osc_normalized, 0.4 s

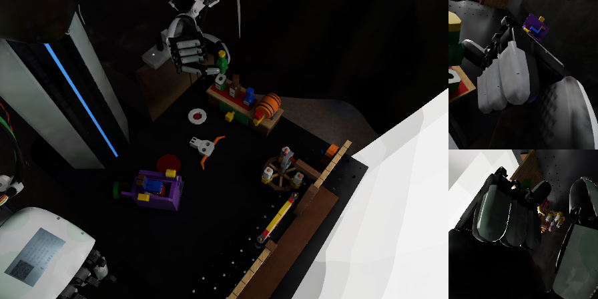R 429 -281 215, -1 42 -91, -100 -2 0, 24, tips 38 97 70, 40 47 74, 24 75 5, 40 72 -8, 55 71 -20. L 312 199 125, 93 1 -36, 2 -100 2, 21, tips 18 -95 80, 18 -48 81, 14 -73 18, 31 -74 7, 48 -74 -3. Camera 628 -214 665, -28 38 -88, 80 59 0

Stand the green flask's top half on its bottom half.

[0.000, 0.000, 0.000, 0.000, 0.000, 0.000, 0.41, 0.000, 0.000, 0.000, 0.000, 0.000, 0.000, 0.000, 0.000, 0.000, 0.000, 0.000, 0.000, 0.000, 0.000, 0.000, -0.008, -0.009, -0.066, 0.022, -0.004, 0.023, 1.00, 0.000, 0.000, 0.000, 0.000, 0.000, 0.000, 0.000, 0.000, 0.000, 0.000, 0.000, 0.000, 0.000, 0.000, 0.000]
